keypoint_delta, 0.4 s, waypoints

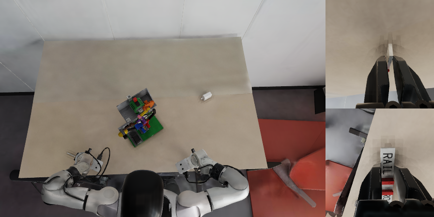R 154 1076 158, 0 100 0, -41 0 91, 14. L -388 1072 178, -41 89 17, -39 0 -92, 8. Camera 1092, 1 92 38, 100 -1 0

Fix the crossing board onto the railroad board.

R500491499494501515506501489 L501491500505501510499501494
